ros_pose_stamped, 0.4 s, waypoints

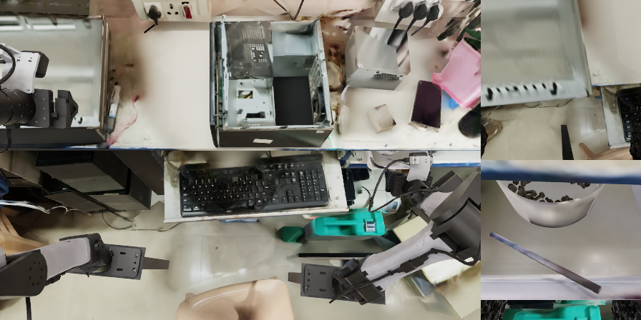R 335 -500 40, 70 7 -71, 11 -99 1, 70. L 277 358 411, 47 0 -88, 1 -100 1, 94. Camera 6 -36 1009, 31 2 -95, 9 -100 1
right_pose: {position: {x: 0.3351, y: -0.4997, z: 0.0405}, orientation: {x: -0.923, y: -0.052, z: -0.380, w: 0.014}}
right_gripper: {position: 0.0705}
left_pose: {position: {x: 0.2768, y: 0.3576, z: 0.4114}, orientation: {x: 0.971, y: 0.007, z: 0.241, w: 0.003}}
left_gripper: {position: 0.0940}

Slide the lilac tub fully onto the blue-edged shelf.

right_pose: {position: {x: 0.3852, y: -0.4982, z: 0.0396}, orientation: {x: -0.924, y: -0.038, z: -0.380, w: 0.015}}
right_gripper: {position: 0.0701}
left_pose: {position: {x: 0.2767, y: 0.3575, z: 0.4116}, orientation: {x: 0.970, y: 0.007, z: 0.241, w: 0.003}}
